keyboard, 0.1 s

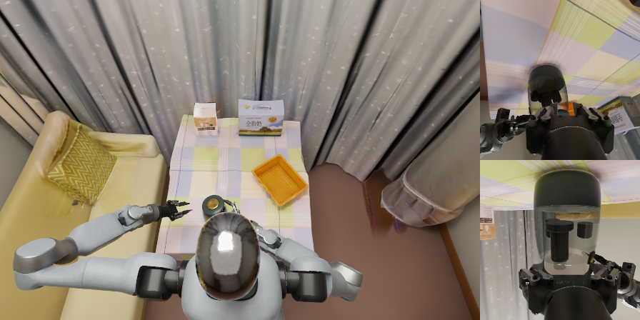R -124 1269 555, -85 -6 52, -53 1 -85, 93. L -245 1259 549, 65 63 42, -42 -17 89, 31. Camera 1425, 0 84 54, 100 1 0

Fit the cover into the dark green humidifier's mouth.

R> f2 x28
